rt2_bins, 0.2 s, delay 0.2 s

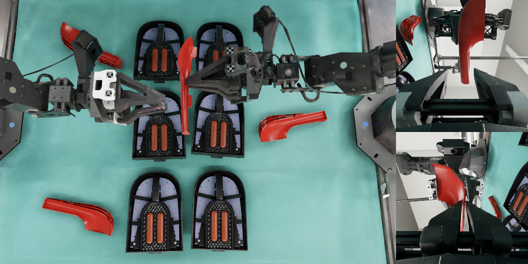R 34 -7 217, -2 99 -15, 0 -15 -99, 4. L -4 49 218, 0 -100 0, 2 0 100, 40. Camera -192 -10 791, 23 -1 -97, 1 -100 1

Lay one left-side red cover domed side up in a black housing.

0 128 128 128 128 128 128 255 127 128 128 128 128 128 98
